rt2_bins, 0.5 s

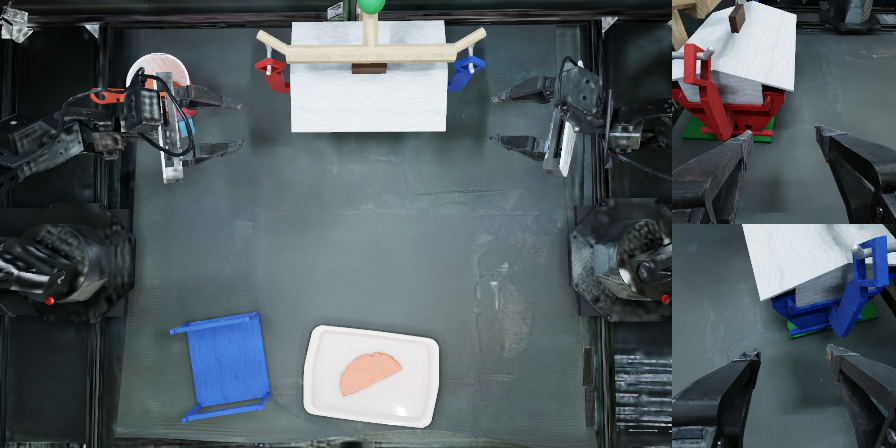R 206 -216 154, 17 85 -50, 98 -22 -4, 49. L 200 163 160, 10 -95 -29, -99 -11 2, 48. Camera 5 0 900, 7 2 -100, -1 -100 -2

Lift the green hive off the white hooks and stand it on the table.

0 157 122 130 131 123 152 77 157 133 130 146 127 114 62
